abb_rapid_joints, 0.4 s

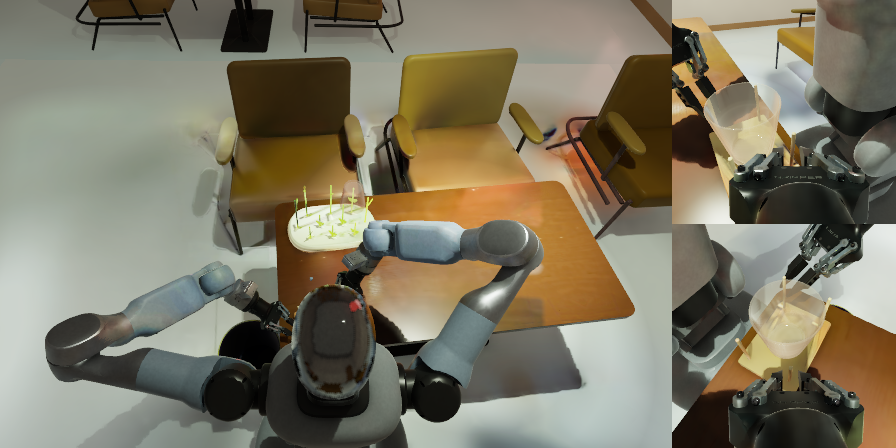R joints -113 -59 73 111 60 -1 -49, 305 -12 77, -30 39 -87, 80 60 0, 20. L joints 120 12 -70 -123 -48 -6 60, 216 104 75, -31 -74 -60, -92 38 0, 22. Camera -174 7 1234, 56 -1 -83, 0 -100 1
T_ROB_R: MoveAbsJ [-112.9,-58.9,72.6,110.7,60.0,-0.6,-49.3], vmax, fine, tool0;
T_ROB_R: g_MoveTo 20.5;
T_ROB_L: MoveAbsJ [120.5,12.3,-69.6,-122.5,-47.8,-5.5,59.7], vmax, fine, tool0;
T_ROB_L: g_MoveTo 21.7;

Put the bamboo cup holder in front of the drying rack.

T_ROB_R: MoveAbsJ [-113.9,-59.6,72.6,111.0,59.7,-0.9,-48.0], vmax, fine, tool0;
T_ROB_R: g_MoveTo 22.1;
T_ROB_L: MoveAbsJ [121.5,13.4,-69.3,-123.2,-47.4,-5.7,57.8], vmax, fine, tool0;
T_ROB_L: g_MoveTo 22.0;
